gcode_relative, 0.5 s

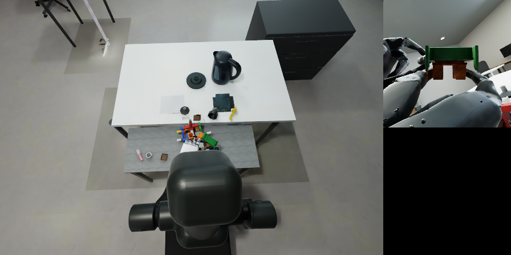R 361 -52 149, 62 60 50, 78 -46 -42, 39, tips -1 96 168, -4 156 182, -10 98 117, -31 99 119, -48 100 120. L 359 -7 190, 87 -32 -37, 25 -36 90, 13, tips -6 115 156, -7 156 166, 8 110 110, 33 113 109, 41 114 111. Camera 40 24 1092, 40 1 -92, -2 -100 -2

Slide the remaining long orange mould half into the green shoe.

T1 G91 G1 X-1.7 Y-6.3 Z-2.0 A5.5 B-3.0 C-1.9 S0.0
T2 G91 G1 X-0.5 Y-0.1 Z0.2 A0.0 B0.0 C0.0 S0.0
